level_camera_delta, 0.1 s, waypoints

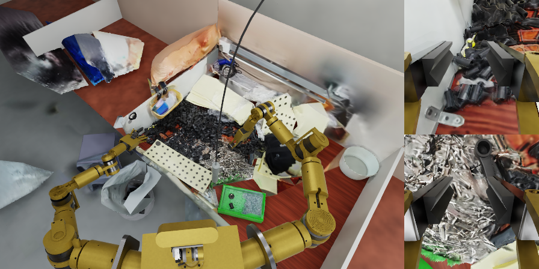R 179 1246 733, -18 98 9, 82 10 56, 40. L -400 1266 871, 30 52 80, 86 21 -47, 41. Camera 1346, -1 83 55, 100 2 0

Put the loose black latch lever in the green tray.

R505509541501496503502 L500500500499501500501
